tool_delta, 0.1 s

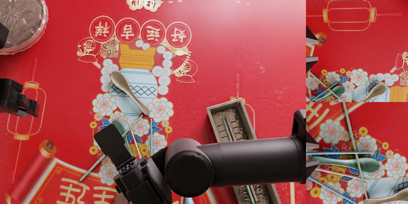R -49 791 65, -15 96 23, 83 0 56, 22. L -272 689 188, 25 97 -2, 96 -25 -7, 21. Camera 851, 0 96 29, 100 0 0

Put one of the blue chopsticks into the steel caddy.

R498499508500500500501 L500500500500500500501
